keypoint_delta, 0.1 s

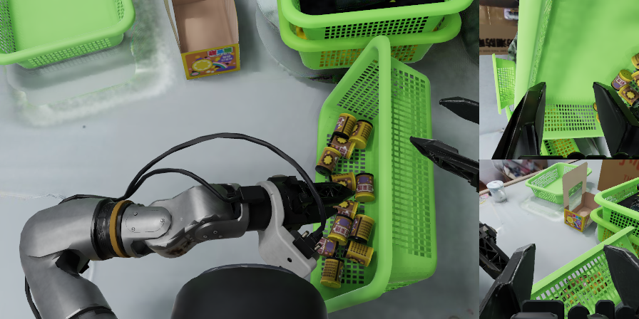R 191 531 262, -73 35 59, 64 4 77, 55. L 98 644 213, 89 41 20, -37 90 -23, 37. Camera 862, -3 92 39, 100 3 0

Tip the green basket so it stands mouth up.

R514478488490496492511496516 L511476501495505513504496494
